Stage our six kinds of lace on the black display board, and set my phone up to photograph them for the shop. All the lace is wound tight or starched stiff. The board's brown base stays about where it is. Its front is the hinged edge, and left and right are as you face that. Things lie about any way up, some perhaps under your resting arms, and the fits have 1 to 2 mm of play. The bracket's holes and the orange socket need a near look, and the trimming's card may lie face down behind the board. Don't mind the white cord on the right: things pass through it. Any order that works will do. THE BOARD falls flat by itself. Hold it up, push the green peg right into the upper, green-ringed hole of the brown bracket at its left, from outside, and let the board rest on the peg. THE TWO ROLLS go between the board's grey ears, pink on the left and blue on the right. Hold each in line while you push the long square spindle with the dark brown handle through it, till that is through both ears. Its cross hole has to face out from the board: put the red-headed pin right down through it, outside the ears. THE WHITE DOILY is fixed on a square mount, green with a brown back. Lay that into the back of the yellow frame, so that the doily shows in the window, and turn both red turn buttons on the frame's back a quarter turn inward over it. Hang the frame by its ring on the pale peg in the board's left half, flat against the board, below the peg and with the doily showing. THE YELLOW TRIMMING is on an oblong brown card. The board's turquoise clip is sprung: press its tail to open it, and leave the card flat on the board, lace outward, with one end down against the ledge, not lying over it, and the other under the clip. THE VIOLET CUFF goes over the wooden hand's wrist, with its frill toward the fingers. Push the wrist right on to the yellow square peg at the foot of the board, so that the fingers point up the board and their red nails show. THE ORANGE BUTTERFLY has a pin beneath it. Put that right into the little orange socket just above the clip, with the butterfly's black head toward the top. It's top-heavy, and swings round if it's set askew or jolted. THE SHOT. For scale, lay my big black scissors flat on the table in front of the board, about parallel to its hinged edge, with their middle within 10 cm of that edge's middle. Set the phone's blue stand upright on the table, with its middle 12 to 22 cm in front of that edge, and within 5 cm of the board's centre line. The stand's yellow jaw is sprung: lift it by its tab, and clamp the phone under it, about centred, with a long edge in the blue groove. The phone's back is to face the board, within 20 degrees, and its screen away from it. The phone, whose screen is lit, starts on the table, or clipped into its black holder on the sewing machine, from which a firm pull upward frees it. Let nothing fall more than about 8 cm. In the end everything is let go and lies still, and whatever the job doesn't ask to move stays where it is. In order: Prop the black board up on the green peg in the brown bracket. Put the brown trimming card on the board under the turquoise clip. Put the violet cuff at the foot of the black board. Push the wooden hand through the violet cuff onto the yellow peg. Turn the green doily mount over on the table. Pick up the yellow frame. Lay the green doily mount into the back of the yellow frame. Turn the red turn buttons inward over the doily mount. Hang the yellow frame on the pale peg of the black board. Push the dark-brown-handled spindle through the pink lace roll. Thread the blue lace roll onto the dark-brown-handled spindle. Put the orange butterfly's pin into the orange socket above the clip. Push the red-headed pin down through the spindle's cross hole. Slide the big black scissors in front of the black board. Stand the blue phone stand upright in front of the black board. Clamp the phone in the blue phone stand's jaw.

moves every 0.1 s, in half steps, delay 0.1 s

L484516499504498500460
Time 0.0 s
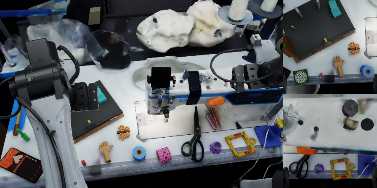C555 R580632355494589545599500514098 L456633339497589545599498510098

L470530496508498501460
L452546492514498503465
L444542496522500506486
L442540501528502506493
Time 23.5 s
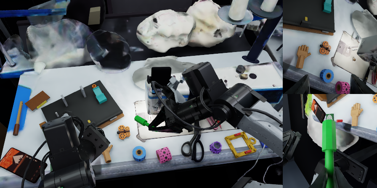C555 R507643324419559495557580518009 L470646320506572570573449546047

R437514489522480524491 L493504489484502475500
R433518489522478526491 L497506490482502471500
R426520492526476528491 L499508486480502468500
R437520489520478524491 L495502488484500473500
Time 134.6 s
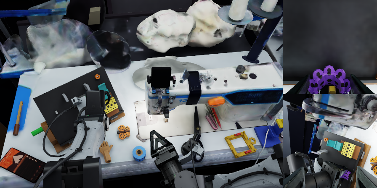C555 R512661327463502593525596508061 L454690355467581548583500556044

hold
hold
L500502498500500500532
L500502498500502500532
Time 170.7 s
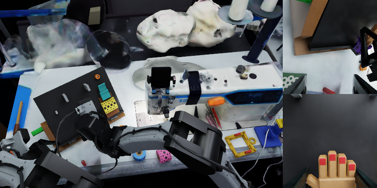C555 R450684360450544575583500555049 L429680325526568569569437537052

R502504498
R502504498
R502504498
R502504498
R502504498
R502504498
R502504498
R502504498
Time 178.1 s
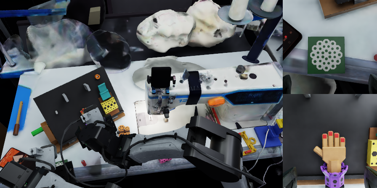C555 R457679349451544575584500555079 L432693309487587548596499528088

L491518507
L492514505
L492508503
L492504503
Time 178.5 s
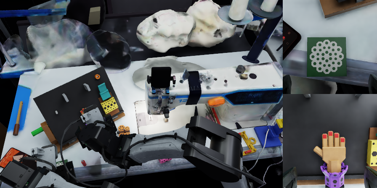C555 R457679349451544575584500555079 L431695309487587548596499528088

L492504503
L494504502
L494504502
L496504502
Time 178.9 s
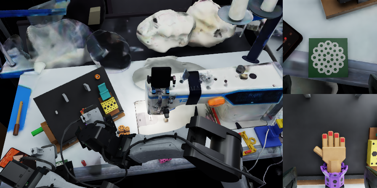C555 R457679349451544575584500555079 L431695309486587548596500528088

L498504502
hold
hold
hold
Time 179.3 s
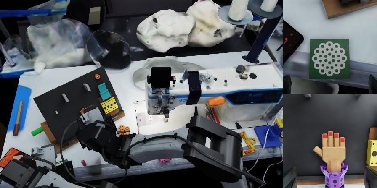C555 R457679349451544575584500555079 L430695310485587547596501528088

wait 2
L500510506
L497520512
L495528518
L491524517
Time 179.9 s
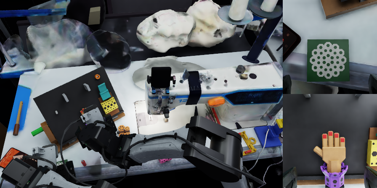C555 R457679349451544575584500555079 L431698310487587547596500528088

L487514515502498506500
L485510515504498506500
L485508513504498506500
L487512513
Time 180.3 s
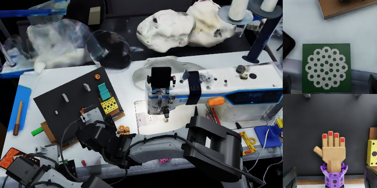C555 R457679349451544575584500555079 L430701312486587547596500528088

L489510513
L491508511
L491504507
L492502505
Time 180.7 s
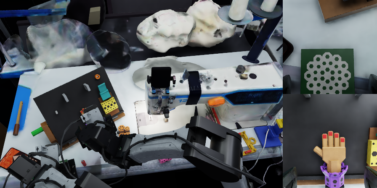C555 R457679349451544575584500555079 L430703314486587547596500528088

L494502506
L496502504
L496500502
hold
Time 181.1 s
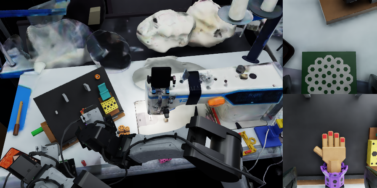C555 R457679349451544575584500555079 L429704314485587548596501528088

hold
L498500502500500500460
L498500502500500500460
L498498500500500500477
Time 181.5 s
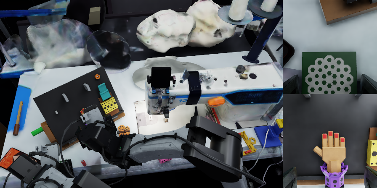C555 R457679349451544575584500555080 L429704314485587548596501528064

L498498500500500502488
L498498500500500502488
L498498500500500502488
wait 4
R516492495496494506508 L498488500
R531484488493490511508 L498478500
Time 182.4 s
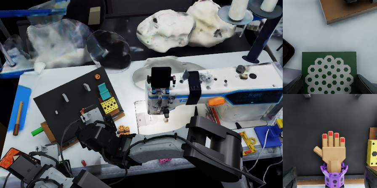C555 R457679349451544575584500555081 L429704314485587547596501528059

R552468480488482519505 L500468502
R552448476488476529500 L502460502
R546444480487474533500 L502462504
R540442475489470535500 L512452503501502492490
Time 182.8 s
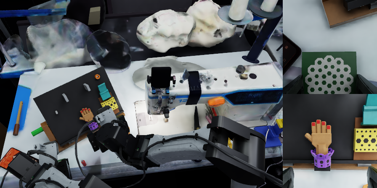C555 R468676346445546570580506560087 L428700314483586548596504528059

R541448467489466535500 L522444504499502486490
R539456465491466531500 L526440504499500484490
R539450465493466534500 L550440508498500474490
R539446463495464534500 L572446508495498461490
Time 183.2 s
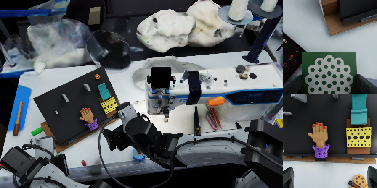C555 R478670343432540561571520567087 L428692316484586548596502528059

R539450465497464532500 L578452506495498457490
R541446463499462532500 L584454507496496454490
R541444459501460532500 L590458507494496451490
R540450457504462528500 L586460507496496454490
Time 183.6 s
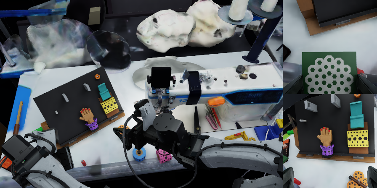C555 R489663340420531552560531574087 L437684318497589545595489528059

R542448455504458526500 L588458509496496452490
R546448453506456527500 L590458507494494449490
R542456457506458525500 L584460509494496451490
R546458453506458523500 L588456509494494449490
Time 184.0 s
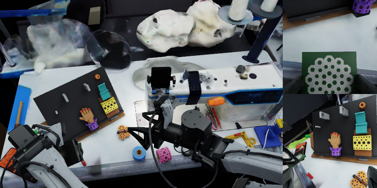C555 R499656337411518542546538580087 L447679320512589543592473529059

R548458452504456520500 L592454509492492445490
R538466453503460516500 L582458508494494451490
R544468457501460514500 L584454509494494449490
R547476460495460510500 L588450509492494447490
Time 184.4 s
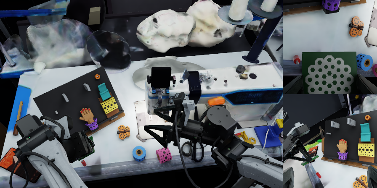C555 R508649335405507532532538587087 L458673322528587541585458531059

R545484467493466507500 L578452508494494453490
R549484470490466505500 L581448510494494451490
R552488472486464503500 L586446509492492447490
R546490478484470503500 L578450508494494451490
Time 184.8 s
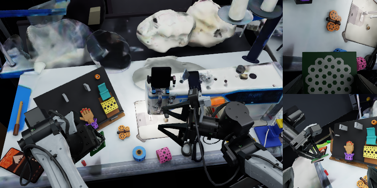C555 R517644334403502523522540589087 L468668324543581540576444533059

R532482480484472503500 L579446510492494449490
R516474479486470505500 L583442513492494447490
R513472487490474503500 L573448510492494453490
R505480492494482502500 L575444512492494449490
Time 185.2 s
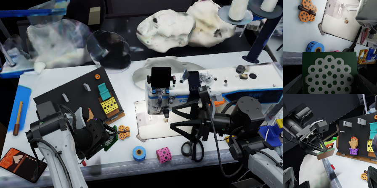C555 R524643334401501516515547587087 L479663326557573538564432535059

R497484492498484502500 L579438514492492447490
R493486491500488502500 L571442514496494454490
R491484493502490502500 L573436516496494452490
R486482495506490500500 L575434518496494450490
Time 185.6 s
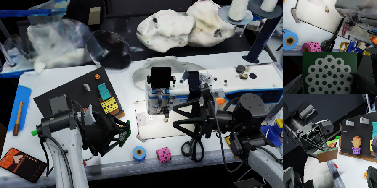C555 R524642334401501513512549586087 L489657328569563536549423540059

R488482497506492500500 L561446513495496457490
R488482501506494500500 L559450513495496457490
R488484503506494500500 L559452513494494455490
R490486503506496500500 L565450513494496455490
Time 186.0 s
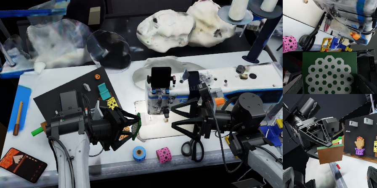C555 R523641332400500510509548587087 L498651330578551537535416542059

R494486506506496500500 L559448513495498457490
R498486506506498500500 L541452515497498466490
R498486504506498500500 L533460515496498470490
R498488504506498500500 L531464511496500474490
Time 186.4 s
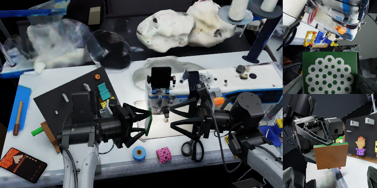C555 R522641332400501509508548587087 L506646332584539538521413545059

R498488504 L530468506498502476490
R498490504 L526468504500502478490
R498494502 L522472504501502482490
L520474502501504484490
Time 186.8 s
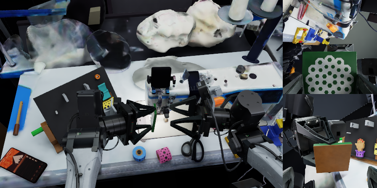C555 R522639333400500509508546588087 L510644333586533538513413547059

L520474502501504484490
L520478502501504484490
L516480497503504486490
L512482497503504490490
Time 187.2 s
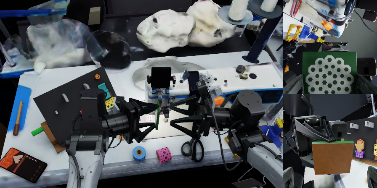C555 R522639333400500509508546588087 L512642334588528538507412548059

L506484498505504492490
L506488496504504494490
L504490496504504496490
L504492494502506496490
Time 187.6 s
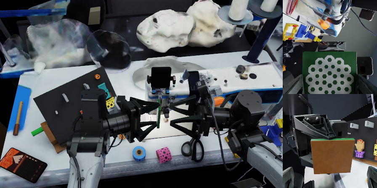C555 R522639333400500509508546588087 L513641334588526539505412547059

L504492494502506498490
L504494496
L502496498
hold
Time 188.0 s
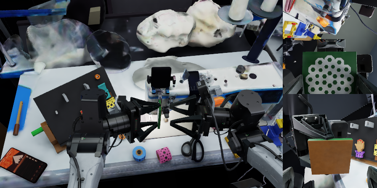C555 R522639333400500509508546588087 L513640334589525538505412547059

hold
hold
hold
hold
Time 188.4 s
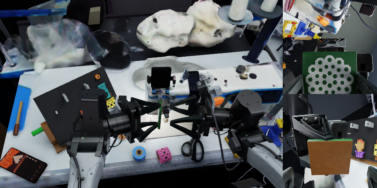C555 R522639333400500509508546588087 L514640333590525537505412547059

hold
hold
hold
hold
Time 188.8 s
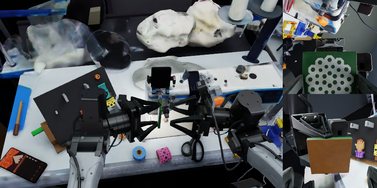C555 R522639333400500509508546588087 L514640334590525537505411546059

hold
hold
hold
R492500499
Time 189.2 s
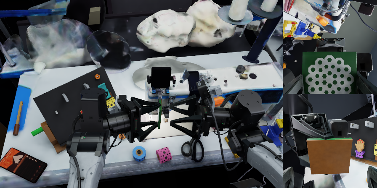C555 R522639333400500509508546588087 L514640333590525537505412546059

R482500501500498502500
R476500502
R475500508
R479498512500506502500
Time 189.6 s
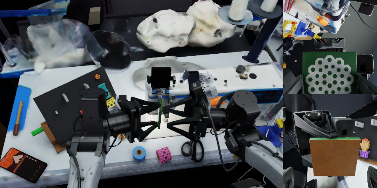C555 R519640332400500505504546589087 L514640333590525537505412546059

R483496515502506504500
R487496515500508504500
R487498513500508504500
R485498511500506502500
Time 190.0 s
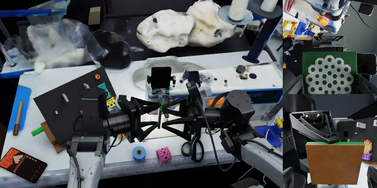C555 R515640332400499504503546589087 L514640333590525537505412546059

R485500511500506502500
R491500513500508502500
R497498512500508502500
R501496512500508502500
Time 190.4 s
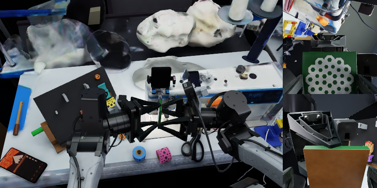C555 R513640332400498504502545589087 L514640333590525537505412546059

R501500510498506500500
R501500510498506500500
R501500510498506500500
R501502508
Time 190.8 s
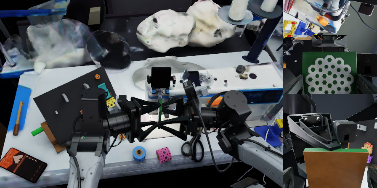C555 R513639333400498504503545589087 L514640333590525537505412546059

R502502506
R500502504
hold
hold
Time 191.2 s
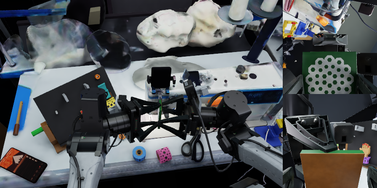C555 R513639334400498507505545589087 L514640333590525537505412546059

hold
hold
hold
hold
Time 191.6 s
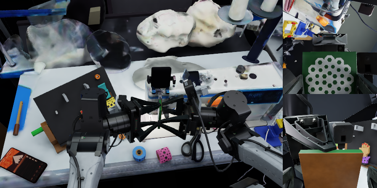C555 R513640334400498507505546589087 L514640334589525537505412546059

R500500498500500500460
R500500498500500500460
R500500498500500500476
R500498498502498500488
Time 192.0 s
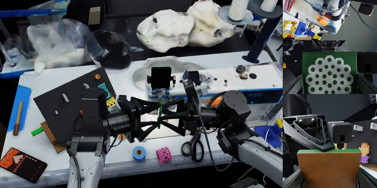C555 R513640334400498507506546589059 L514640333590525537505412546059

R500498496502498500488
R500500498500498500488
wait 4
L500500500500500500532
L500500500500500500532
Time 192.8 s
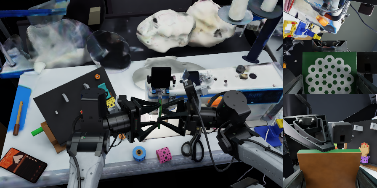C555 R513640334400498507506546589059 L514640333589525537505412546063

L500500500500500500522
hold
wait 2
L488498495
L475494490
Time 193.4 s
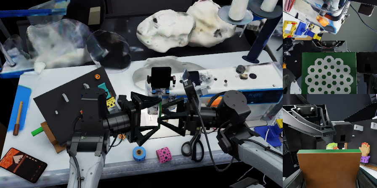C555 R513640334400498507505546589059 L513640334589525537506412546089

L452488476
L433484465
L451492462498506498500
L483502463494512496500
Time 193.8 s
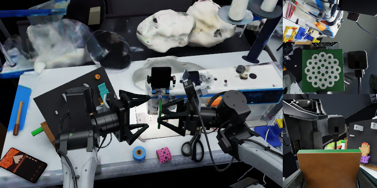C555 R513640334400498507505546589059 L504636334587526542505410544089

L507512462493514493500
L497500486500508498500
L483490509508502503500
R494508500496502498490 L465482533515498511500
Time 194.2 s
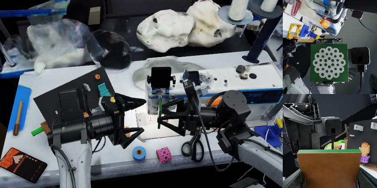C555 R513640334400498507505546589059 L502637332588528539508411545089

R488516499493504493490 L452480548521496516500
R486520499489504491490 L454484545519496518500
R478534498483508485490 L450490546520494522500
R472548502480512476490 L448492546520492524500
